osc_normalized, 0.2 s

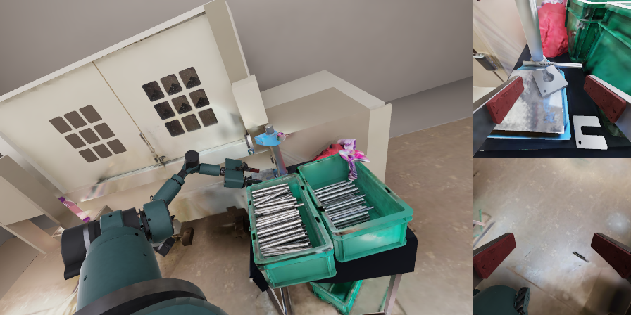R 562 -413 -190, 50 -3 -87, -2 -100 2, 86. L 589 664 97, 73 -46 -51, -53 -85 0, 67. Base. Head 58 43. Camera 285 39 644, 32 79 -52, 78 -53 -33

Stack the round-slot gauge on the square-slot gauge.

[0.000, 0.000, 0.000, 0.000, 0.000, 0.000, -1.00, 0.022, -0.008, -0.026, 0.004, -0.002, -0.007, -0.58, 0.000, 0.000, 0.000, 0.000, 0.000]
